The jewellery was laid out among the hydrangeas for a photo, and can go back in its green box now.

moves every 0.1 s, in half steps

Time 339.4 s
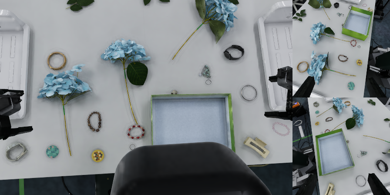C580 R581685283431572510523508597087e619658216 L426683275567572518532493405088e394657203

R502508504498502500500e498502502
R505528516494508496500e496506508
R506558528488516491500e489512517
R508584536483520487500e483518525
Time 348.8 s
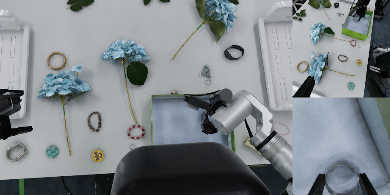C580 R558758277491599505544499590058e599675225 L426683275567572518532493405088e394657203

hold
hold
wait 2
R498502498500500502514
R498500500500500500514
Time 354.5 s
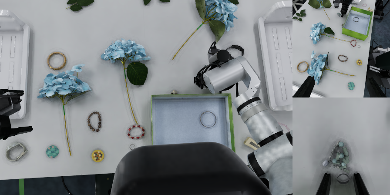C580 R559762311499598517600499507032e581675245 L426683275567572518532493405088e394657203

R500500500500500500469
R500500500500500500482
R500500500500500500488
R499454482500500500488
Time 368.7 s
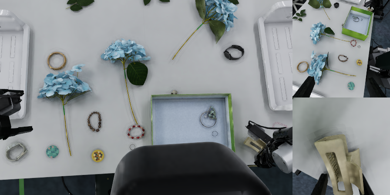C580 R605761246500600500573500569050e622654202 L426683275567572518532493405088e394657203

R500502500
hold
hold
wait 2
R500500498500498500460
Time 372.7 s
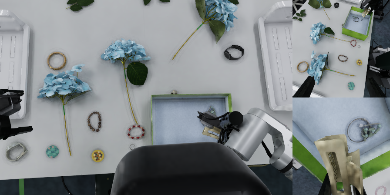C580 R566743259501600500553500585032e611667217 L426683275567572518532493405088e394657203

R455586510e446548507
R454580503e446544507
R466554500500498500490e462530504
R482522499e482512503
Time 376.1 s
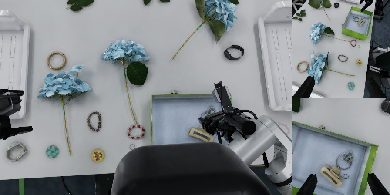C580 R557730276486592536595501532086e605673203 L426683275567572518532493405088e394657203

R599538514528576510500e456504385
R619534493528572504500e452494387
R628530471526564499500e448484393
R629524451520556493500e447478403
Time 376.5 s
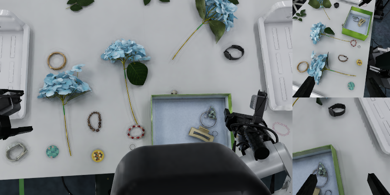C580 R582736277510580559597504478086e594672179 L426683275567572518532493405088e394657203

R622518437517548491500e449474415
R606510432515538489500e454472427
R588508433511528489500e461472442
R563504443506518492500e468478458
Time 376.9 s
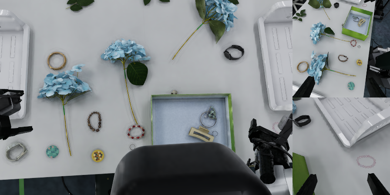C580 R601737266530571563590501456086e586667166 L426683275567572518532493405088e394657203

R538504462502512494500e479486475
R517502483500506498500e492494492
R502502496
hold
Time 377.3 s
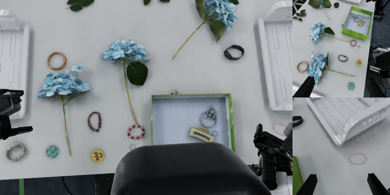C580 R605737263533571562588500453086e584665164 L426683275567572518532493405088e394657203

hold
hold
R516516499e514500507
R556546499e543500522
R594564499e566498538
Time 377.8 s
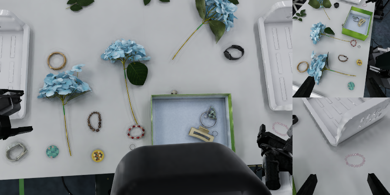C580 R611743262533571563588502452086e588665166 L426683275567572518532493405088e394657203

R592548501e558496535
R548518503e529498520
R512502503
hold
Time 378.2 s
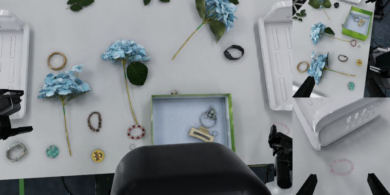C580 R620747262533571562588500452086e595665171 L426683275567572518532493405088e394657203

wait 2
R504518508e503510514
R511554525e514526545
R514578537e518536569
R512564535e517530563
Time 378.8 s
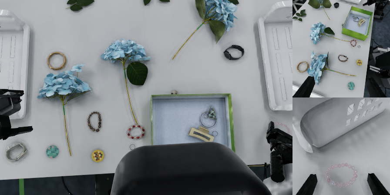C580 R623758267534571562588501452086e597669178 L426683275567572518532493405088e394657203

R505530520e508514533
R500508506
hold
hold
hold
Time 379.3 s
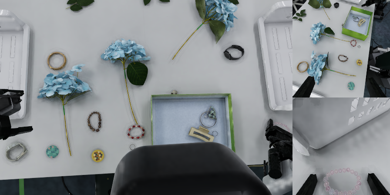C580 R623760269534571562588500452086e598671181 L426683275567572518532493405088e394657203

R498502498498500500460
R498500500500500500460
R500498502500500500465
R500498500500500500476
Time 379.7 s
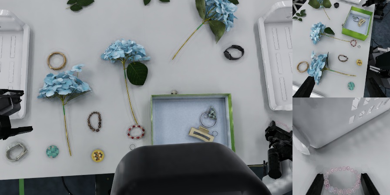C580 R623760269533571562588500452063e598670181 L426683275567572518532493405088e394657203

R502500500500500500476
R500500500500500500476
R500452500
R500402500
R459402512
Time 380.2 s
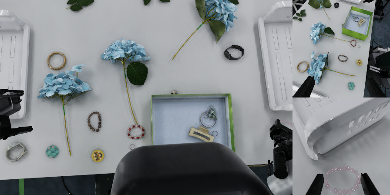C580 R622748269534571562587500452063e603665178 L426683275567572518532493405088e394657203

R419426520
R394436526
R394436526
R394436530
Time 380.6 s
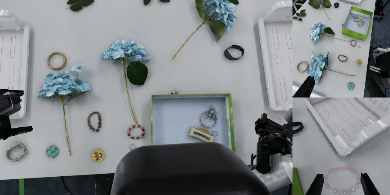C580 R604735273535571561588499452063e600666177 L426683275567572518532493405088e394657203

R394436530
R394434530
R392434532
R433460522
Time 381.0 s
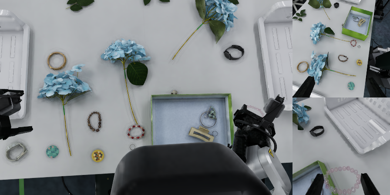C580 R585723278534571562588499452063e593674181 L426683275567572518532493405088e394657203

R473486511
hold
hold
R488512505498494498490e500504508
R457540518492476496490e501512526
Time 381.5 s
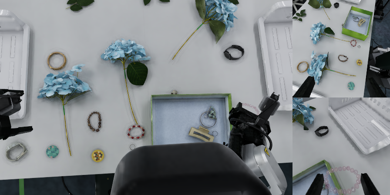C580 R581724280532571562590499456063e592676184 L426683275567572518532493405088e394657203

R418572532486456493490e499520548
R392596536484442491490e500524566
R380606533485434487490e498524576
R388606526485432483490e498520580
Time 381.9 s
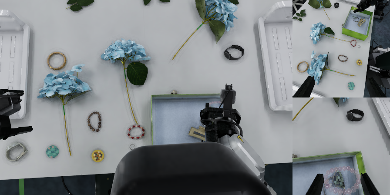C580 R560743286511577563599488497063e591680196 L426683275567572518532493405088e394657203

R407594519489436481490e496516576
R437572513493450484490e497510560
R466544506497470490490e498504538
R488518503498488496490e499502518
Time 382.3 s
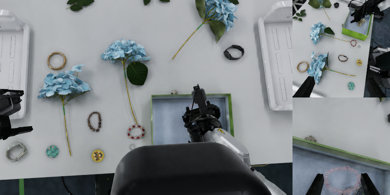C580 R548756288500579561594480526063e591682206 L426683275567572518532493405088e394657203

R498506500
R500502500
hold
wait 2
R500500500500500500518
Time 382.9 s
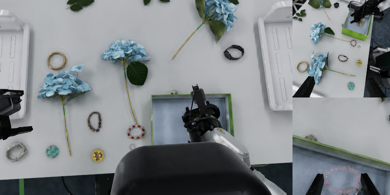C580 R548756288499579561594479528064e591682207 L426683275567572518532493405088e394657203

R500500500500500500518
R500498500500500500515
hold
R499452484
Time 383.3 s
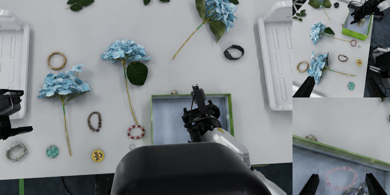C580 R548755287500579561594479528079e591681207 L426683275567572518532493405088e394657203

R500408468
R521406511500514508508
R549428559499530514508
R565428592501536514505
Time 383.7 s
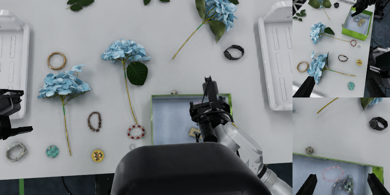C580 R554739291503581559598486516086e596679207 L426683275567572518532493405088e394657203

R561428592501536516500
R537454558503522510500
R513482523504508502500
hold
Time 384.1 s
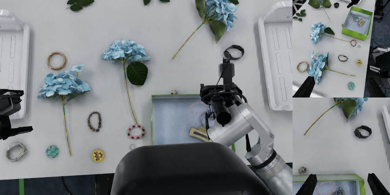C580 R560732301506580559600491503087e596679213 L426683275567572518532493405088e394657203

hold
R502504504e500500504
R509514517e499500514
R516526535496502500500e498500528
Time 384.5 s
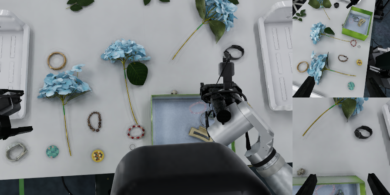C580 R560733302505580559600491503087e596679214 L426683275567572518532493405088e394657203

R529534552496504500500e496498542
R540536568498506502500e495496550
R550538573498510502500e495492554
R556534577500514504500e493490558
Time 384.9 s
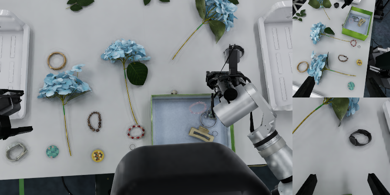C580 R568742316507582556600493498087e595678224 L426683275567572518532493405088e394657203

R558528577500514506500e493488558
R560520573502514506500e493486556
R556512567504516506500e493484552
R549508555502514506500e492486544
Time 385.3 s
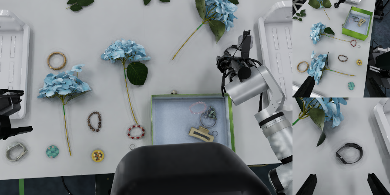C580 R579747329508582556599498488087e593675234 L426683275567572518532493405088e394657203

R540504542502512504500e492488534
R525500527502508502500e495492520
R509498511e500496508
R504498504
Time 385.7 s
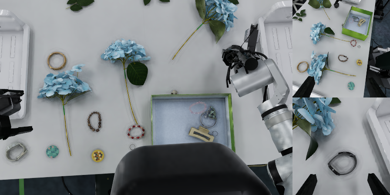C580 R583747333510582556599500484087e593674238 L426683275567572518532493405088e394657203

hold
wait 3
R500504502e498500502
R498516508500498502500e491498512
R495530514e483496523
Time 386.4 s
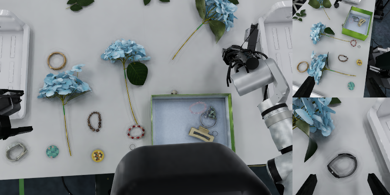C580 R584749335509582557599500484087e592674240 L426683275567572518532493405088e394657203

R495540518498496502500e474494533
R497542522e470492538
R503536522500498500500e470490538
R505528518e472490535
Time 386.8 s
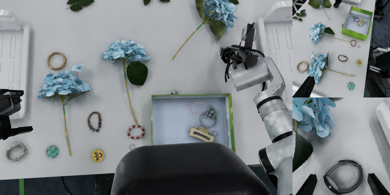C580 R584756339507582557599501486087e586672247 L426683275567572518532493405088e394657203

R505522512500498498500e476490527
R502514508e483494517
R500506504e492498508
hold
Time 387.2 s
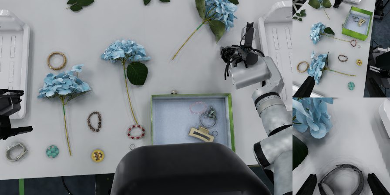C580 R585759340507582557599500487087e583671250 L426683275567572518532493405088e394657203

hold
hold
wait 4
R498500500500500500460
R500500500500500500460
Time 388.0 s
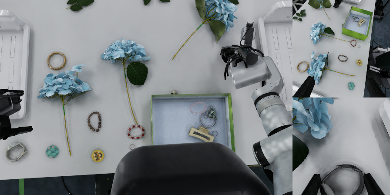C580 R585759340507582557599500487072e584671250 L426683275567572518532493405088e394657203

R500498500500500500472
R500498500500500500475
R497466480500500500475
R497458474500500498475
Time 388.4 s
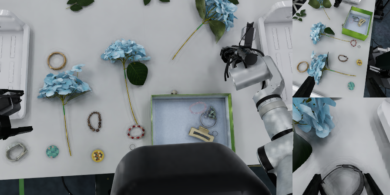C580 R584755339507582556599500487071e587672246 L426683275567572518532493405088e394657203

R496434462
R474430434
R452428421
R441440413
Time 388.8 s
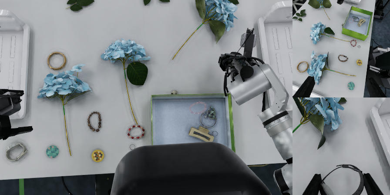C580 R577742326508582557599499487071e596674233 L426683275567572518532493405088e394657203

R441438415
R441438415
R439438414
R461466446
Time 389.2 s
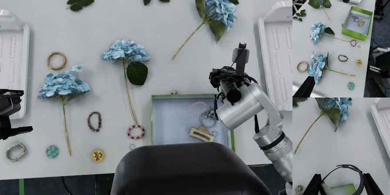C580 R568730311509582557599499486071e599676222 L426683275567572518532493405088e394657203

R483490481
R500502496
hold
hold
R481514475502492498490e503502480
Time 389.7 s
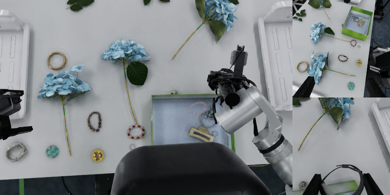C580 R565729309507581558599499488071e599676220 L426683275567572518532493405088e394657203

R440540419502470496490e511500443
R403558362500454500490e517496415
R413546369498460504490e516492425
R458522430496480504490e508494462
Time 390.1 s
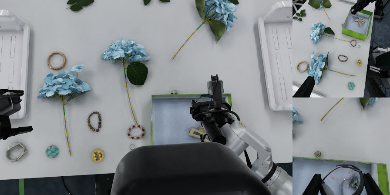C580 R551737289494581559599500511071e601676208 L426683275567572518532493405088e394657203

R491504481
hold
hold
hold
R498518500502502500490e492506496
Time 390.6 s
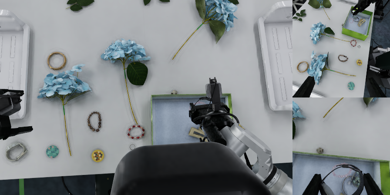C580 R550738287492581558599500513071e601676207 L426683275567572518532493405088e394657203

R494560494e478514491
R487596477e469518488
R488584471e472516490
R491542481e486508495
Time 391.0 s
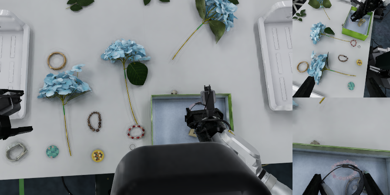C580 R548751284492581559599500513071e597678205 L426683275567572518532493405088e394657203

R496512494
hold
hold
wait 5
R498500500500498500517
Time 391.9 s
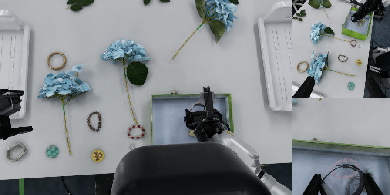C580 R548752284492581559599500513072e597679205 L426683275567572518532493405088e394657203

R498500500500498500517
R500500500498500500514
hold
R502498500
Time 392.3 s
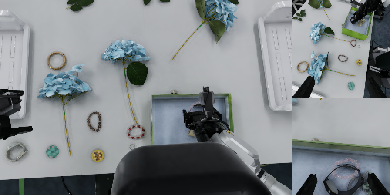C580 R547752284492581558599500513086e597678205 L426683275567572518532493405088e394657203

hold
R500450500
R500402500
R472400537486502501460
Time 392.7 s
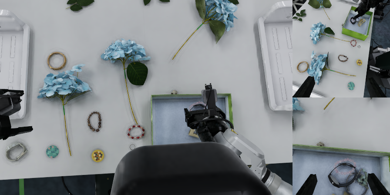C580 R547742284493584555599500513080e598677209 L426683275567572518532493405088e394657203

R448426565470502500460
R429422596468502504465
R431424596466504504484
R456450564484502503494
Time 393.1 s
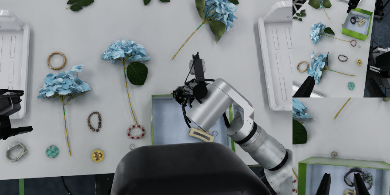C580 R536729298493594533599504510039e588678233 L426683275567572518532493405088e394657203

R482476529
hold
hold
R502504502498502498500e496500504
R502510508496502498500e491500510
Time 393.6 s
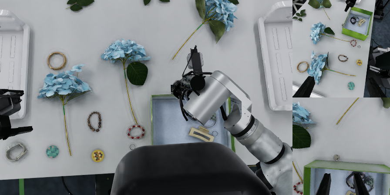C580 R535728300493594533599504510038e586678237 L426683275567572518532493405088e394657203

R501516516494502498500e485498517
R501522522490502497500e481496523
R500528528488502497500e474494531
R500530530486502499500e468492534
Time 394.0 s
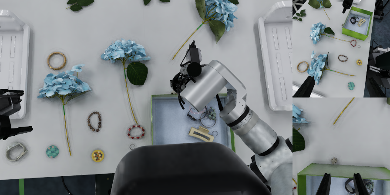C580 R536733304496597525600502509038e582677242 L426683275567572518532493405088e394657203

R498532528482504499500e464490538
R496534528480504499500e460486542
R493532526480504501500e458484542
R491530520480504501500e456482540
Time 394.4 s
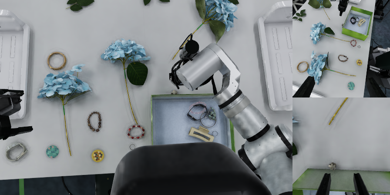C580 R536741309497599511600502506038e574674249 L426683275567572518532493405088e394657203

R487526511478504503500e456478540
R482524505478504505500e456476538
R482520501480504505500e458476534
R480516495482502503500e460476530
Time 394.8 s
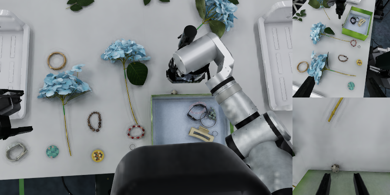C580 R533746309495600496600505504038e566670256 L426683275567572518532493405088e394657203

R480512491482502503500e463476526
R480508491484502505500e467478522
R482504491488502505500e475482517
R486502491492502504500e481488511
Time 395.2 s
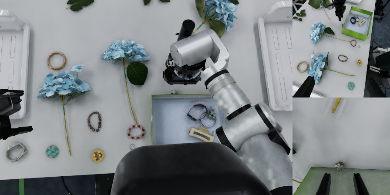C580 R530748307493599486600508502038e560666260 L426683275567572518532493405088e394657203

R490500495e488492507
R494500498e494494504
hold
hold
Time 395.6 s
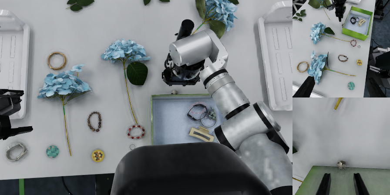C580 R529748306492598485600509501038e559665261 L426683275567572518532493405088e394657203

hold
hold
R496508498498500500500e494494504
R491526489498500502500e484492505
R487546481e476492505
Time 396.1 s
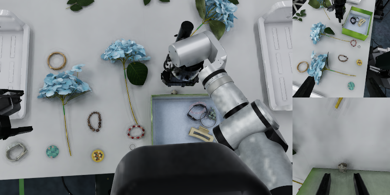C580 R528752305491598484600510501038e557665261 L426683275567572518532493405088e394657203

R491556475e468492504
R501552480e468490504
R503534486e476490505
R502512494e490496503
